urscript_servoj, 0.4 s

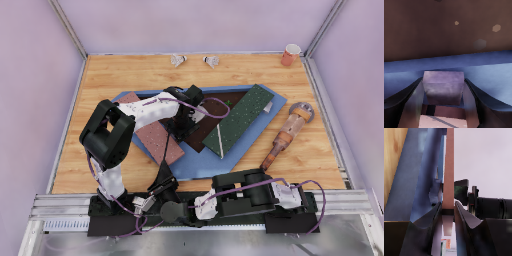R joints 96 132 58 63 65 -81, 122 142 74, 86 51 -8, 6 5 100, 13. L joints -42 107 75 -52 -2 11, 253 99 49, 9 -3 -100, -79 -61 -5, 47. Camera -122 44 838, 46 -1 -89, -2 -100 0
servoj([1.6790, 2.3100, 1.0038, 1.1057, 1.1373, -1.4054]) # right
rq_move(216) # right
servoj([-0.7407, 1.8737, 1.3028, -0.9121, -0.0391, 0.1983]) # left
rq_move(118) # left

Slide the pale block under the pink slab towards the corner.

servoj([1.6790, 2.3100, 1.0038, 1.1046, 1.1366, -1.4026]) # right
rq_move(255) # right
servoj([-0.8500, 1.8311, 1.2686, -0.9227, -0.0012, 0.0853]) # left
rq_move(162) # left
